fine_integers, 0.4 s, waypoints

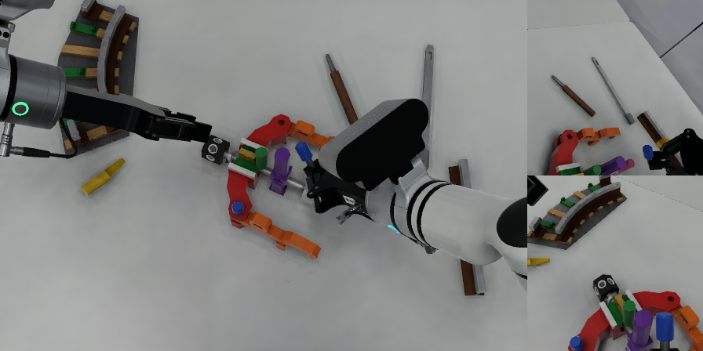R 365 -50 129, 49 42 -77, 63 -78 -3, 7. L 375 88 232, 9 -79 -61, -58 -54 61, 28. Camera 110 14 790, 35 0 -93, 0 -100 0
36541,-5038,12891,-25857,-9026,-9254,713,37481,8843,23170,21718,-6481,4336,2808

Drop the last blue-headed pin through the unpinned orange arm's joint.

38157,-1583,15929,-23549,-11435,-12167,0,37475,8839,23169,21722,-6490,4331,2870
